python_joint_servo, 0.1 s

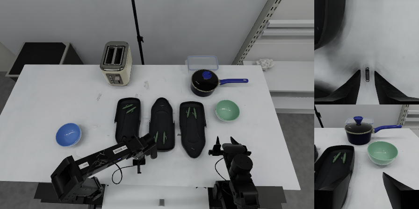R joints 4 16 28 -34 5 1, 224 -307 147, 91 -2 -42, -2 -100 0, 59. L joints -51 92 56 -53 -1 33, 160 97 12, -1 0 -100, -100 -7 1, 22. Camera 22 -22 914, 44 3 -90, 1 -100 -3
right.servo_j([0.063, 0.282, 0.492, -0.589, 0.089, 0.010])
right.gripper.move(0.059)
left.servo_j([-0.892, 1.603, 0.969, -0.933, -0.010, 0.581])
left.gripper.move(0.022)

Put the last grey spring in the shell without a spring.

right.gripper.move(0.060)
left.gripper.move(0.019)
